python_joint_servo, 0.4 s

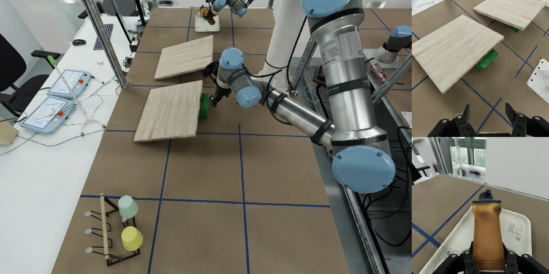R joints 47 -110 97 -63 76 112, 421 -843 67, 33 -64 -69, -89 -46 0, 55. L joints -56 -75 -135 -114 -133 -14, 334 416 292, 7 -32 -95, -73 -66 16, 74. Camera 374 1121 1000, 3 -57 -82, -100 -3 -1
right.servo_j([0.814, -1.920, 1.701, -1.097, 1.335, 1.962])
right.gripper.move(0.055)
left.servo_j([-0.972, -1.308, -2.352, -1.993, -2.322, -0.246])
left.gripper.move(0.074)

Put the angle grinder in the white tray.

right.servo_j([0.790, -1.906, 1.662, -1.070, 1.329, 1.983])
right.gripper.move(0.014)
left.gripper.move(0.075)
